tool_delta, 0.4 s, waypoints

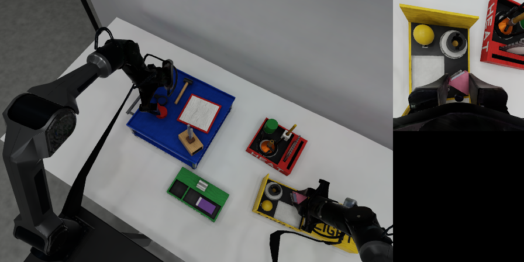R 309 766 108, -21 90 38, 40 -27 87, 29. L -119 697 414, 26 97 0, 5 -1 100, 97. Camera 835, 0 92 39, 100 0 0

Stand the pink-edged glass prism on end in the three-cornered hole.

R500500500500500500471 L497496499501500501501
